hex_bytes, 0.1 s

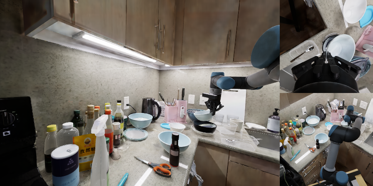R 553 214 827, 7 99 15, -47 -10 88, 6. Camera 405, 0 10 100, 100 -3 0

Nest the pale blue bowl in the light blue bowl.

81C8047FF8018087F5FEF
